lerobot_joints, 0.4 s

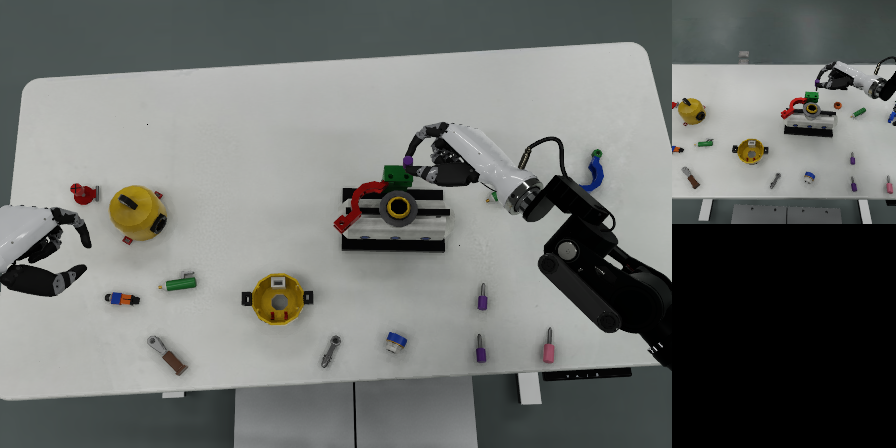R joints 48 -30 33 80 -67 2 -9, 493 -74 182, 2 96 -27, 100 0 5, 13, tips -41 131 186, -46 166 204, -49 122 151, -69 128 142, -89 134 133. L joints -110 92 37 -99 64 -24 -14, 349 346 220, -1 -65 -76, 99 -12 9, 21, tips 37 100 198, 41 157 210, 44 111 155, 65 115 148, 87 119 142. Camera 158 27 959, 30 0 -95, 0 -100 0
{"right_j1.pos": 48.0, "right_j2.pos": -29.8, "right_j3.pos": 32.7, "right_j4.pos": 80.5, "right_j5.pos": -66.7, "right_j6.pos": 2.3, "right_j7.pos": -8.6, "right_grip.pos": 14, "right_thumb_x.pos": -41.2, "right_thumb_y.pos": 130.6, "right_thumb_z.pos": 185.5, "right_index_x.pos": -45.7, "right_index_y.pos": 166.2, "right_index_z.pos": 204.5, "right_middle_x.pos": -49.2, "right_middle_y.pos": 121.8, "right_middle_z.pos": 151.5, "right_ring_x.pos": -68.9, "right_ring_y.pos": 128.0, "right_ring_z.pos": 141.6, "right_little_x.pos": -88.7, "right_little_y.pos": 134.4, "right_little_z.pos": 132.8, "left_j1.pos": -110.2, "left_j2.pos": 92.0, "left_j3.pos": 37.3, "left_j4.pos": -99.3, "left_j5.pos": 63.8, "left_j6.pos": -23.7, "left_j7.pos": -13.6, "left_grip.pos": 21, "left_thumb_x.pos": 37.4, "left_thumb_y.pos": 99.8, "left_thumb_z.pos": 197.6, "left_index_x.pos": 40.6, "left_index_y.pos": 157.2, "left_index_z.pos": 210.2, "left_middle_x.pos": 43.8, "left_middle_y.pos": 111.4, "left_middle_z.pos": 154.9, "left_ring_x.pos": 65.5, "left_ring_y.pos": 115.3, "left_ring_z.pos": 148.4, "left_little_x.pos": 87.0, "left_little_y.pos": 118.6, "left_little_z.pos": 142.2}

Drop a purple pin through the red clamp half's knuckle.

{"right_j1.pos": 46.7, "right_j2.pos": -26.3, "right_j3.pos": 32.7, "right_j4.pos": 77.4, "right_j5.pos": -66.7, "right_j6.pos": 0.3, "right_j7.pos": -6.5, "right_grip.pos": 0, "right_thumb_x.pos": -41.3, "right_thumb_y.pos": 130.4, "right_thumb_z.pos": 185.6, "right_index_x.pos": -45.7, "right_index_y.pos": 166.2, "right_index_z.pos": 204.5, "right_middle_x.pos": -49.2, "right_middle_y.pos": 121.8, "right_middle_z.pos": 151.4, "right_ring_x.pos": -68.9, "right_ring_y.pos": 128.0, "right_ring_z.pos": 141.6, "right_little_x.pos": -88.7, "right_little_y.pos": 134.4, "right_little_z.pos": 132.7, "left_j1.pos": -110.2, "left_j2.pos": 92.0, "left_j3.pos": 37.3, "left_j4.pos": -99.3, "left_j5.pos": 63.8, "left_j6.pos": -23.7, "left_j7.pos": -13.6, "left_grip.pos": 24, "left_thumb_x.pos": 37.4, "left_thumb_y.pos": 100.3, "left_thumb_z.pos": 197.5, "left_index_x.pos": 40.6, "left_index_y.pos": 156.6, "left_index_z.pos": 210.1, "left_middle_x.pos": 43.8, "left_middle_y.pos": 111.4, "left_middle_z.pos": 154.9, "left_ring_x.pos": 65.5, "left_ring_y.pos": 115.3, "left_ring_z.pos": 148.4, "left_little_x.pos": 87.0, "left_little_y.pos": 118.6, "left_little_z.pos": 142.2}
